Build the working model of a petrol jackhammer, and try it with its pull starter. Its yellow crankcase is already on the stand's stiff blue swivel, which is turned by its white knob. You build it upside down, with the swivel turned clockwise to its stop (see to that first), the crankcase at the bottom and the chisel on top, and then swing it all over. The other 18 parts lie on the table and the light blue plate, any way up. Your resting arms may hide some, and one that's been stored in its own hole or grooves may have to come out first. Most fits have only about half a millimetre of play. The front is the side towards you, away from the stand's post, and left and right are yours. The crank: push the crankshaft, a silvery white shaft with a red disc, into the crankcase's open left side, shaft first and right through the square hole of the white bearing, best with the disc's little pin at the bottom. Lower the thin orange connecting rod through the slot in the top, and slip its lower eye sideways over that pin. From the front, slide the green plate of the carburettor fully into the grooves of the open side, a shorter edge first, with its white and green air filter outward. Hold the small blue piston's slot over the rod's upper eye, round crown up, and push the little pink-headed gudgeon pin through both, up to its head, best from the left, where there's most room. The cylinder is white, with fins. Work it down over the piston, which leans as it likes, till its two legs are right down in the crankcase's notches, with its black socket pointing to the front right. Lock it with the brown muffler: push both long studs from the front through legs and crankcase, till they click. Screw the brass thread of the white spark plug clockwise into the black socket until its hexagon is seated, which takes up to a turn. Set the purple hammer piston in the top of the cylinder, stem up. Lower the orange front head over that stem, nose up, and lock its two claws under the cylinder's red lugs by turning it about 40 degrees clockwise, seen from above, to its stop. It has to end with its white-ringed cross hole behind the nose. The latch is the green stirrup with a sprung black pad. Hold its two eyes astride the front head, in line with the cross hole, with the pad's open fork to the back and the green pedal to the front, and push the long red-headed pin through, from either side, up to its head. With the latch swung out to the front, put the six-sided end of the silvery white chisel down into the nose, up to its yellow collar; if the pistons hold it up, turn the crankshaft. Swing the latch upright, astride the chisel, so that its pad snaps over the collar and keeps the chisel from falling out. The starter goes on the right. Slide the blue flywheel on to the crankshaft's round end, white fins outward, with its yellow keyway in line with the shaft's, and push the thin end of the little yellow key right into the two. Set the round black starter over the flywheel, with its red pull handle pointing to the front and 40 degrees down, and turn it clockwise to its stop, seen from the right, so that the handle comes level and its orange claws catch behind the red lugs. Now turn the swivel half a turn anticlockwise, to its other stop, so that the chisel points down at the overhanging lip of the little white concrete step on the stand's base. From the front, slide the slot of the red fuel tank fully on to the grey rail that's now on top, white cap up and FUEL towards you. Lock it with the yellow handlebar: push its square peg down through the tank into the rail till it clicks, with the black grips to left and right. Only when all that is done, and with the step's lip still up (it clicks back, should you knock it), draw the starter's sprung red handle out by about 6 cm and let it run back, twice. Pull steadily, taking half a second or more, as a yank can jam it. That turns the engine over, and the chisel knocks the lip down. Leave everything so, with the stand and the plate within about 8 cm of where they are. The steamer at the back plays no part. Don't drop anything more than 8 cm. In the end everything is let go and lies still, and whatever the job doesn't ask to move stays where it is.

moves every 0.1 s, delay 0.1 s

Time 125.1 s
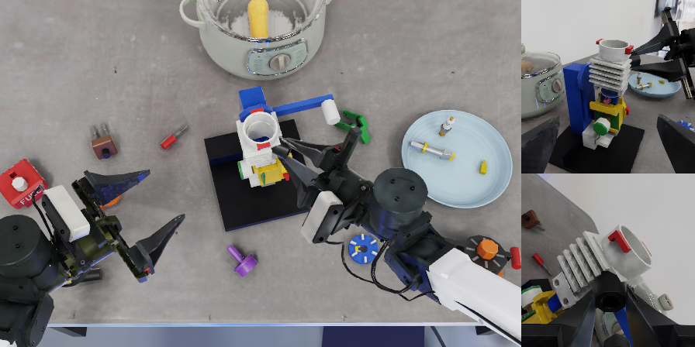C566 R508667335427514567535423554023 L468664316578512561562497421080

R501508500
R501507500
R501507500
R501507500
